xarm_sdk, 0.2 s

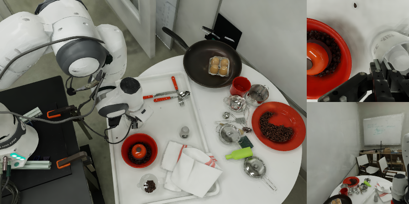R 428 24 95, 0 3 -100, 25 97 3, 8. Camera 338 -471 1252, 16 43 -89, 94 -34 0
arm.set_servo_cartesian([428.4, 23.6, 94.6, 178.5, -0.2, 165.7])
arm.set_gripper_position(73)

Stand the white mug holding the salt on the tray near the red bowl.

arm.set_servo_cartesian([435.6, 19.3, 96.4, 179.3, -0.3, 164.2])
arm.set_gripper_position(0)
